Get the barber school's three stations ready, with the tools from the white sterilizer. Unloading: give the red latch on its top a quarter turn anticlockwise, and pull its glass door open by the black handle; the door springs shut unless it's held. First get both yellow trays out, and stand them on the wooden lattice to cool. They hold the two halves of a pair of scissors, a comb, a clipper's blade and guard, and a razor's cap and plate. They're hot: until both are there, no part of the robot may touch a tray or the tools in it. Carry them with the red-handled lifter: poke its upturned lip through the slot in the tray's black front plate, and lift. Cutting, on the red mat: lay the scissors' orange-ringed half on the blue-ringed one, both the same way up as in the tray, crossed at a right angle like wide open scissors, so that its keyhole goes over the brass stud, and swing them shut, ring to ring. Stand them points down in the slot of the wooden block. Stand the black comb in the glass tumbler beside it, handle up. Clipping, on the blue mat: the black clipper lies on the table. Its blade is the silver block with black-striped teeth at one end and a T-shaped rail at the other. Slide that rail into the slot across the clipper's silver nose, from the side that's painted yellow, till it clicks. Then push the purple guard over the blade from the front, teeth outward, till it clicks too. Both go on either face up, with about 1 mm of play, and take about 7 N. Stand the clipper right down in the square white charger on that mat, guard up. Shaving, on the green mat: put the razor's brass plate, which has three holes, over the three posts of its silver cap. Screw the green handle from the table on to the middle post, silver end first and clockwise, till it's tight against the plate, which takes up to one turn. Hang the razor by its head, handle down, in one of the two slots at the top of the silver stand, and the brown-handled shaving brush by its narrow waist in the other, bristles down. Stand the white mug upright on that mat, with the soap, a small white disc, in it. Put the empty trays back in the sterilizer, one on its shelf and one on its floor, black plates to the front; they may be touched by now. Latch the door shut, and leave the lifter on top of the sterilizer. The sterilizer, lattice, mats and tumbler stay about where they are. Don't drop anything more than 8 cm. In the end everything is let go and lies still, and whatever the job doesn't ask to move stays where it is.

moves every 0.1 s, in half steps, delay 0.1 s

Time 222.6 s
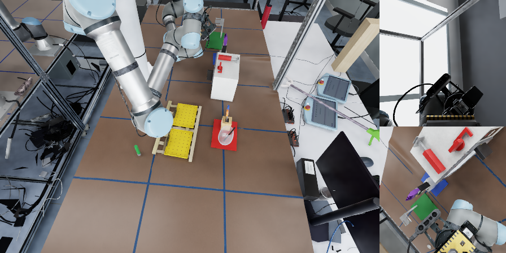C555 R513636510512572568428554456022 L513640517511445417502417556058

R528494413491534511500 L507518515504500498490
R555542404486556519500 L517534527509502493490
R577582400482574526500 L524550538513500493490
R586618389479592532500 L526552538513500493490
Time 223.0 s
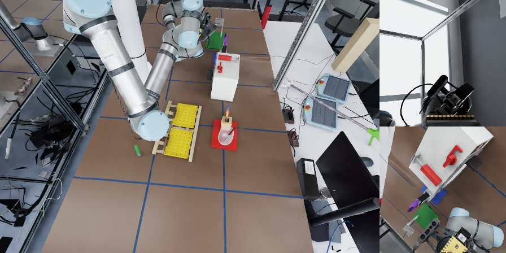C555 R517636499519576562419548466022 L514643519510446416501416554058

R589642381477604536500 L524552538511500493490
R572662373478612538500 L519542530509500493490
R558674366476616540500 L514534525508500495490
R535682360476620540500 L512526517506500495490
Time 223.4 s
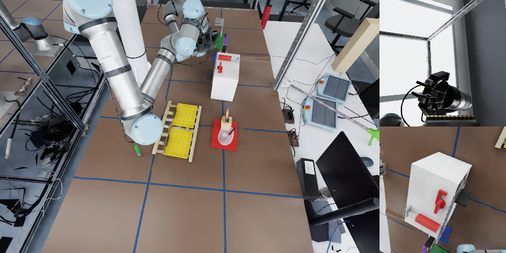C555 R527653485530585544405533501022 L517648523508450414499414550058

R516684356476622538500 L509518513
R494682352475624535500 L505512508
R476680350473624531500 L504508504
R456674350472624525500 L502506502
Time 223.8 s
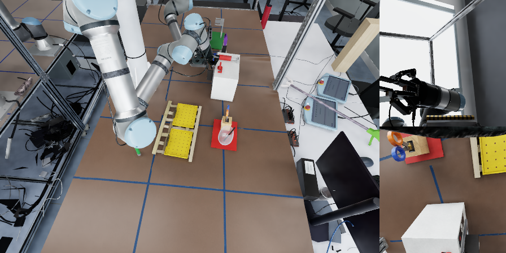C555 R529672471532592523411521540022 L518650525508451413498413549058

R439670349470624521500 L502504500
R421660349469624515500
R407654350467622509500
R391644352464622501500
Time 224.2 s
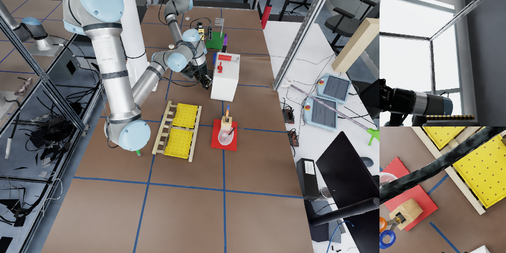C555 R522693453527596496440520578022 L518650525507451413498413549058

R380636353461620496500
R364624356461620488500
R354614359458618480500
R340602364457614470500
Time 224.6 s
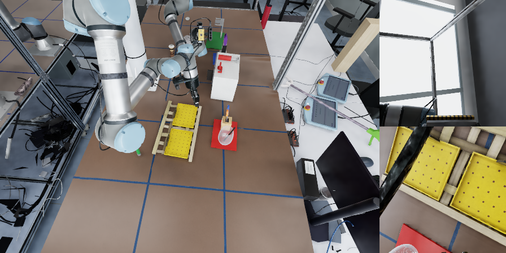C555 R508710436518594470485533593022 L518651525508451413498413549058

R333590369454612464500
R325576376453606454500
R322564384453602448500
R321548392454596440500
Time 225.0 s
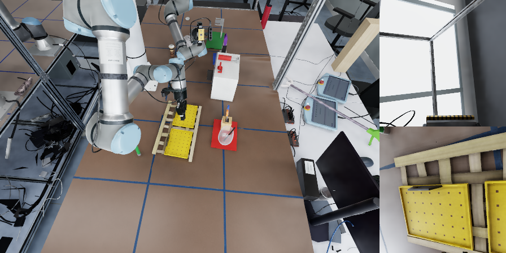C555 R488722420509584446533548581022 L518651525507451413498413549058

R320538401456590434500
R323524408459582428500
R323516414461576423500
R322504424464570421500
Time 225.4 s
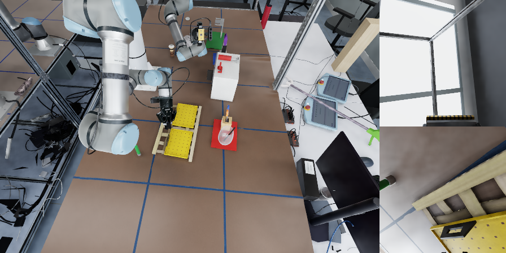C555 R467727408505570429572547551022 L518651525507451413498413549058

R321498431466568421500
R334492443471560426500
R347490454476552434500
R374490466481542446500
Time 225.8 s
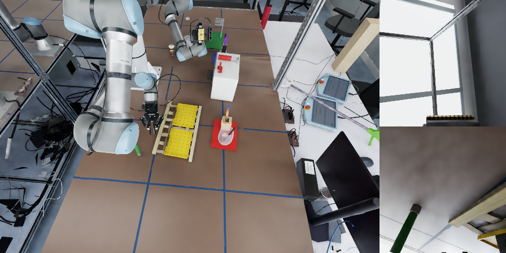C555 R443728400503557418596522519022 L518650525507451413498413549058

R397490474484534455500
R422492481489524467500
R440492486492518475500
R459494490494512482500
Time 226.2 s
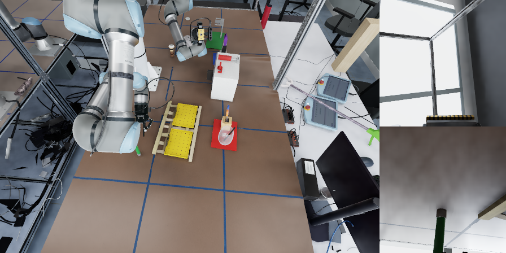C555 R432727397502552415600507506022 L518650525507451413498413549058

R473496493497508488500
R484496496497506494500
R492498497
R496498496
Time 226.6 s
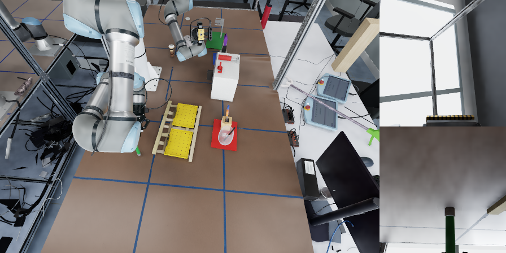C555 R428726396501551414600501502022 L518650525507451413498413549058

hold
hold
hold
hold
R501508488500500498511
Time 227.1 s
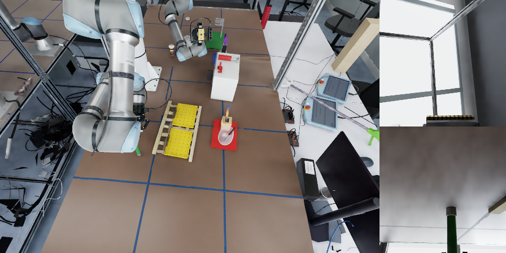C555 R428726396501550414600501501022 L518650525507451413498413549058

R500518480500498498511
R500542456500496498511
R500564436500494500511
R501572426
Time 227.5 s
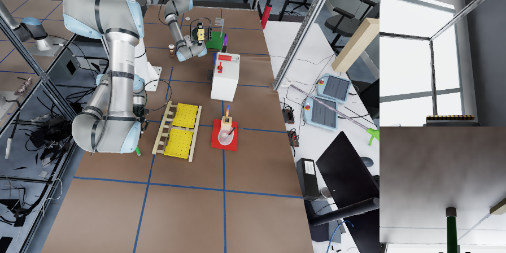C555 R428728394501550414600500502031 L518650525507451413498413549058

R503572421
R501562430
R502550438
R502536454
